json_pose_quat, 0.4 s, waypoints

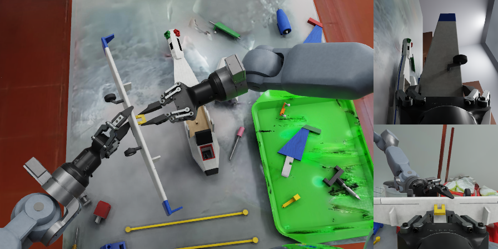R 457 5 188, 2 99 -16, 99 0 11, 22. L 484 28 174, 51 -86 -3, -13 -11 99, 84. Camera 113 41 900, 38 -16 -91, -38 -92 0
{"right": {"position": [0.457, 0.005, 0.188], "rotation": [0.426, -0.513, -0.564, -0.487], "gripper": 0.022}, "left": {"position": [0.484, 0.028, 0.174], "rotation": [0.654, 0.707, 0.131, 0.237], "gripper": 0.084}}

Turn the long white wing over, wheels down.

{"right": {"position": [0.455, 0.007, 0.188], "rotation": [0.428, -0.511, -0.565, -0.486], "gripper": 0.000}, "left": {"position": [0.483, 0.027, 0.177], "rotation": [0.655, 0.706, 0.129, 0.237], "gripper": 0.099}}
